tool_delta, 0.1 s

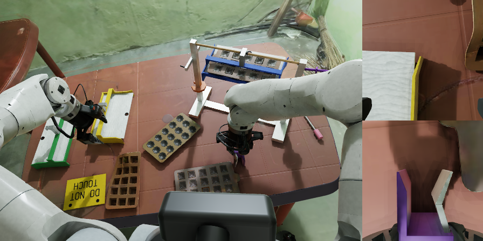R 86 817 408, 0 100 -9, -100 0 -1, 32. L -394 732 477, 23 97 5, -3 6 -100, 82. Camera 851, -12 82 56, 99 14 0

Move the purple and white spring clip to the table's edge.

R500500500500500501468 L500500500500500500501
